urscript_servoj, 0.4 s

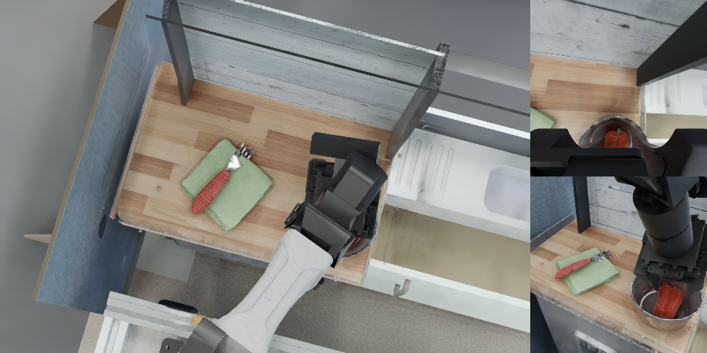R joints -21 82 47 -26 -4 -26, 279 -114 42, 47 -11 -87, 7 -99 16, 53. Camera 58 -47 1422, 17 4 -98, 26 -97 0
servoj([-0.3639, 1.4285, 0.8131, -0.4497, -0.0678, -0.4514])
rq_move(73)

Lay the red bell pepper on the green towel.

servoj([-0.3723, 1.4566, 0.7737, -0.4358, -0.0705, -0.4519])
rq_move(66)
